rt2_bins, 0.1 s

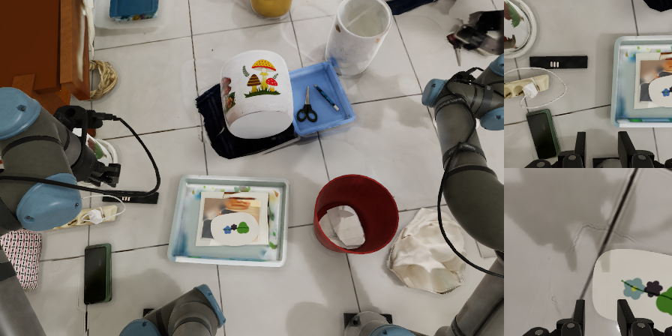R 685 -623 59, 0 0 -100, 54 -84 0, 32. L 355 359 421, 1 0 -100, -3 -100 0, 31. Camera 147 4 1117, 33 4 -94, 2 -100 -4

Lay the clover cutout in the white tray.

0 128 128 123 128 128 128 163 128 129 128 128 128 128 163
